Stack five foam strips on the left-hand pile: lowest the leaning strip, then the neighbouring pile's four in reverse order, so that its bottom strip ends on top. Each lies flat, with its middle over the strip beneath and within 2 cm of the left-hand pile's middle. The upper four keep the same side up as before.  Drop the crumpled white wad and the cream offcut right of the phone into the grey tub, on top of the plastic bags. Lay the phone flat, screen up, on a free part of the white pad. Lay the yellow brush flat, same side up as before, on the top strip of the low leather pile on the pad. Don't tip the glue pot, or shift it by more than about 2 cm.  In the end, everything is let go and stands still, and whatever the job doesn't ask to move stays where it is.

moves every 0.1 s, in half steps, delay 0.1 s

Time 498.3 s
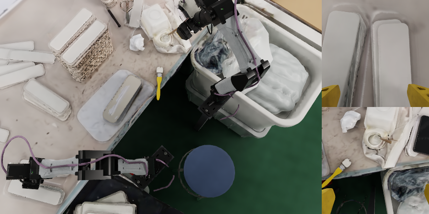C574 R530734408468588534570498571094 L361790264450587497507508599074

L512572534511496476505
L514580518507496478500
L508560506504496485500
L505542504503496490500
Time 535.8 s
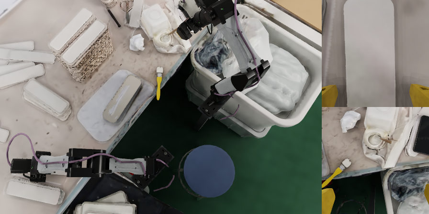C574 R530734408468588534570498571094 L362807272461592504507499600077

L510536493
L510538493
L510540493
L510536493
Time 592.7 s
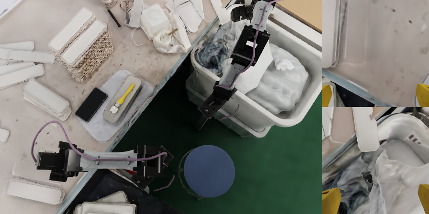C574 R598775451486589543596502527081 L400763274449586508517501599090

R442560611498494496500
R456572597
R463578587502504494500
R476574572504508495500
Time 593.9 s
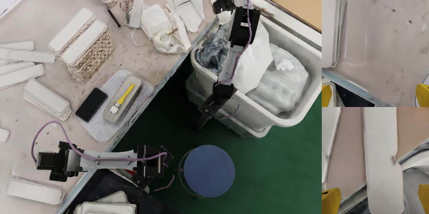C574 R584797475483589542594502533081 L400763274449586508517501599090

R503526502496504495500
R502526504496504495500
R500526503
R500526503
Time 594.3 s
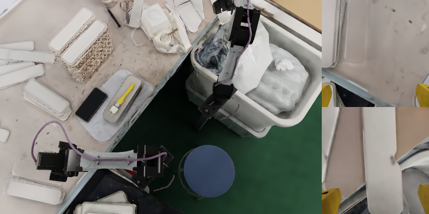C574 R584797475484589542595501532081 L400763274449586508517501599090

R500524503
R500524503
R500526503
R500526503
R500526503
R500526503
R500526503
R499522502
R500516500
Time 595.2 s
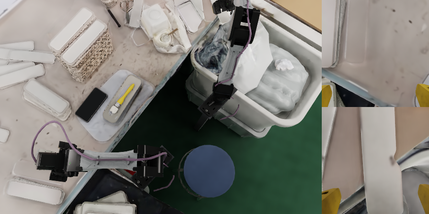C574 R584798476485589542595501532081 L400763274449586508517501599090

R500506500
hold
hold
R500504497
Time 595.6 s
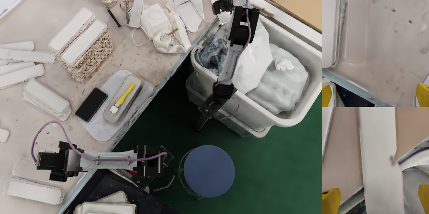C574 R584800476486590542595500531081 L400763274449586508517501599090

R500504497
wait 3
R500514503500496500500
R503526510
R503534512500494500500
R503538512500492500500
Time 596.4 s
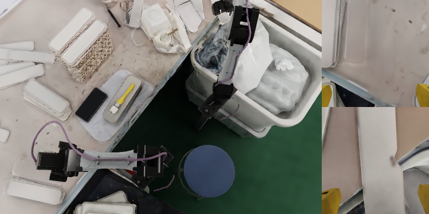C574 R584802476486590541595500531081 L400763274449586508517501599090

R504530511503492500500
R504524511504494501500
R504520508506494502500
R503524502504496501500
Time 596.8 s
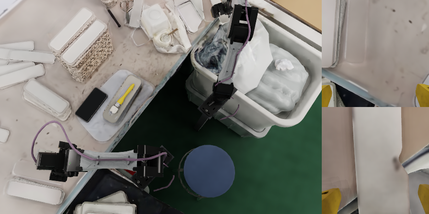C574 R584808477486591540595500533081 L400763274449586508517501599090

R501528496
R500528493
R504520495
R504520488
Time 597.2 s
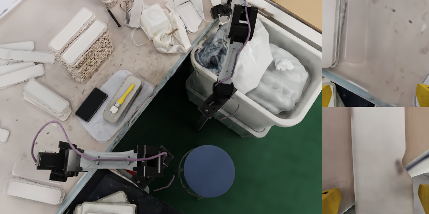C574 R584811478485589543594500533081 L400763274449586508517501599090

R505520484493498500495
R506522482493498500495
R507520480491498498490
R507520480491498498490
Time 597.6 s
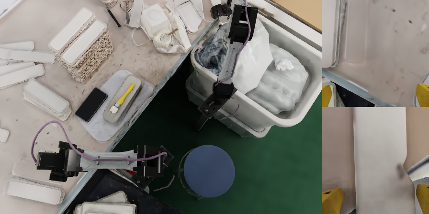C574 R583811478484588544594500534075 L400763274449586508517501599090

R509520482492498497490
R510520483492500497490
R510520483492500497490
R512520481492500497490
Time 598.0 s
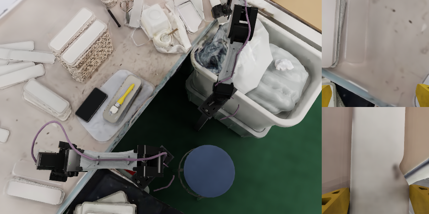C574 R583811478483588544594501535062 L400763274449586508517501599090

R512520481491500496490
R513520482491500496495
R513520482491500496495
R512476484492500497495
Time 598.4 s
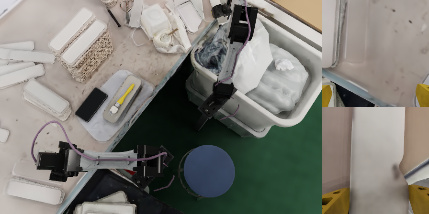C574 R583811478482588544594501535060 L400763274449586508517501599090

R514432485491500496505
R528388466492500497500
R542348447495500496500
R562320414502502497500
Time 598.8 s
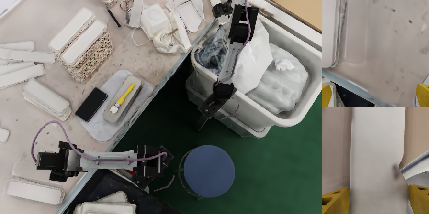C574 R583808477483590540594502535060 L400763274449586508517501599090

R584308393505504496500
R596338367506516499500
R595384342500526503500
R594436323496540505500
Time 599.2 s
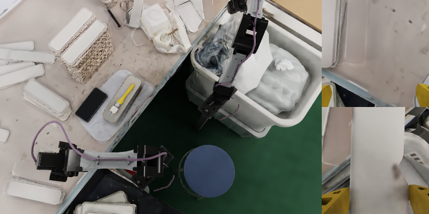C574 R597782464489589544596498529060 L400763274449586508517501599090

R597460320496550505500
R600472325499556504500
R607474333503560502500
R611488338504562498500
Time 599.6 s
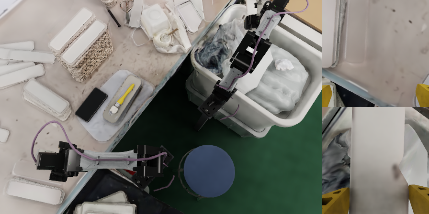C574 R617776432500591542600501497060 L400763274449586508517501599090

R611502341504562498500
R610518345504562498500
R615526352506562495500
R619532357506560492500
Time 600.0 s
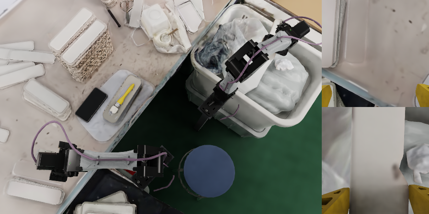C574 R636780404514591538592502460060 L400763274449586508517501599090

R622534359506558489500
R614550378504550491500
R600572392503542492500
R568598426503526492500
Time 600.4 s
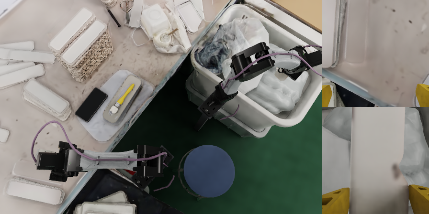C574 R653789380527591531573502431060 L400763274449586508517501599090

R548612449504514491500
R533610472504506488500
R534600485504500485500
R536576495504498481500
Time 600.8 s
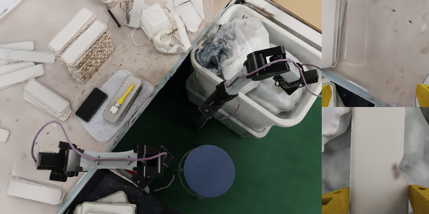C574 R656811371526593527565504424060 L400763274449586508517501599090

R538562499504496481500
R536528499506498482500
R530504500505498484500
R524488498504498488500
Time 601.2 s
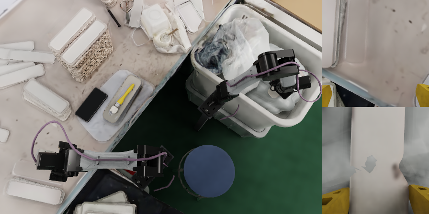C574 R658823371529592528565502424060 L400763274449586508517501599090

R516488499503498492500
R510490497504498495500
R508490499
R507492498
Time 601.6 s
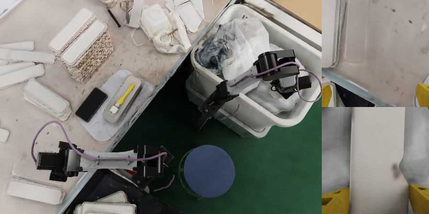C574 R660823371532591528565501424060 L400763274449586508517501599090

R507492498
R506492499
R506492499
R506492499
R504492498
R504492498
R506492499
R504492501
R504492501
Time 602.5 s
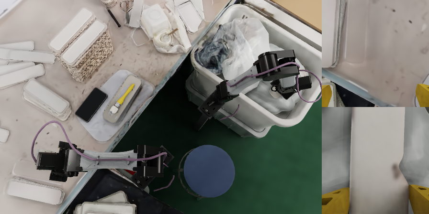C574 R660822371532590528565500424060 L400763274449586508517501599090

R504492501
R504492501
R504492501
R504492501
R504494501
R504494501
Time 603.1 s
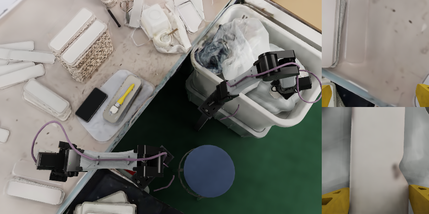C574 R660822371532590529566501425060 L400763274449586508517501599090

R504494501
R504494501
R504494501
R504494501498500499518
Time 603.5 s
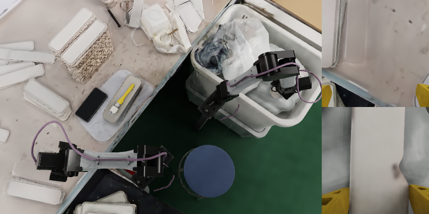C574 R660822371532590530566501425060 L400763274449586508517501599090

R504494501498500499518
R504494501498500499512
R504494498
R504496498
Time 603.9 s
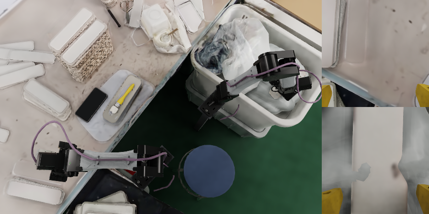C574 R660822371532590530566501425078 L400763274449586508517501599090

R504496498
R503462500
R504428501
R503394502
R502378504
R485380506
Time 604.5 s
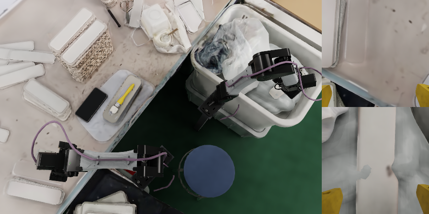C574 R662811371535589530566500425078 L400763274449586508517501599090

R469390512498502509500
R458392516499500512500
R458388519499502512500
R457386518497504510500
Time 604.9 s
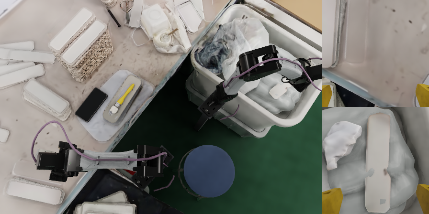C574 R662794372537588531567498426078 L400763274449586508517501599090

R457384518497504510500
R463426510496504512500
R470468500496506512500
R475502494493506512500
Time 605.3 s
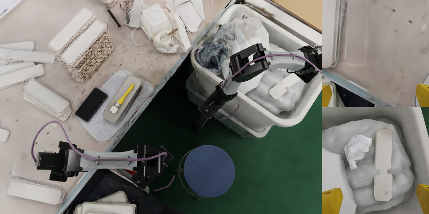C574 R659774376537587532568499426078 L400763274449586508517501599090

R482510494494504511500
R490506497495504506500
R494504498
hold
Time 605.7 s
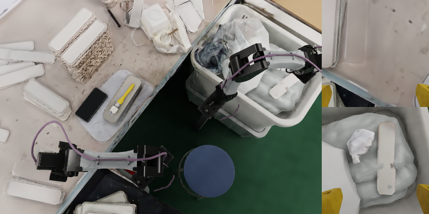C574 R656774376533589531567501426078 L400763274449586508517501599090

hold
hold
hold
hold
hold
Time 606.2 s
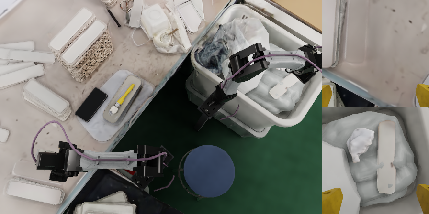C574 R656774376533590530566501425078 L400763274449586508517501599090

hold
hold
hold
hold
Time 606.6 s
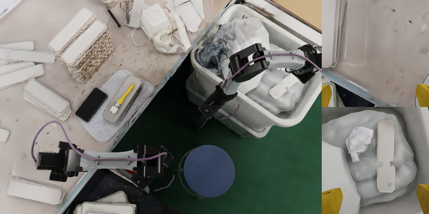C574 R656774375533590529565501424078 L400763274449586508517501599090

hold
hold
hold
hold
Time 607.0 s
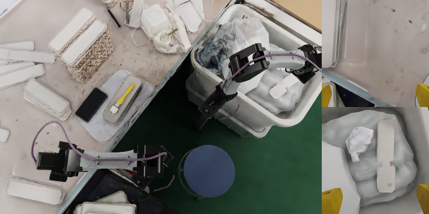C574 R656774375533590529565501424078 L400763274449586508517501599090

done
